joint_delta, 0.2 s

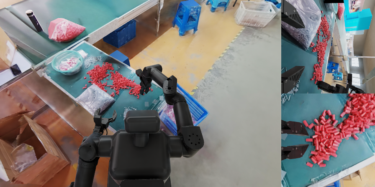R joints -90 -1 105 -32 -117 69 -13, 568 -44 40, 10 5 -99, 47 -88 0, 27. L joints 47 13 10 -143 13 16 -3, 375 243 113, 95 -11 -28, -12 -99 -2, 108. Camera -198 11 1196, 55 -2 -84, -1 -100 1

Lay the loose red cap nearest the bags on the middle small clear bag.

R500499501499496499499501
